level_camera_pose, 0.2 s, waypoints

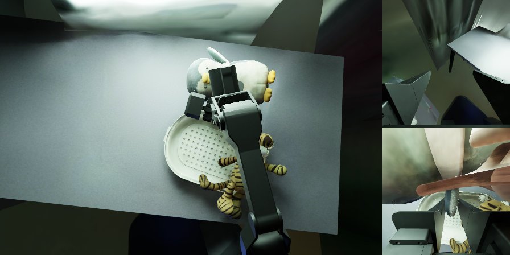R 102 712 132, 0 97 22, 96 6 -26, 18. L -413 573 -404, -52 64 57, 74 0 68, 86. Camera 852, 4 99 13, 100 -4 0
R526678283500597522596506474018 L397643149448564557574500568086

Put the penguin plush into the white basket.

R514676270494597522595513471000
